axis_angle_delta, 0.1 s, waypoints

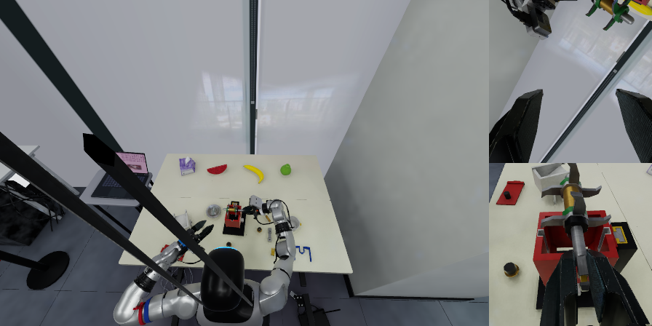R 359 -37 166, 9 92 -39, 100 -9 1, 10. L 246 110 267, 73 -67 -11, 53 66 -53, 59. Camera -76 -66 1005, 67 3 -74, 1 -100 -3

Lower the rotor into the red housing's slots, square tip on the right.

right position: 0.2 -0.2 0.3; rotation: -0.40 -0.59 -0.70 0.9; gripper: 0.0
left position: 1.0 0.8 -2.4; rotation: -0.72 0.24 0.65 23.2; gripper: 6.0
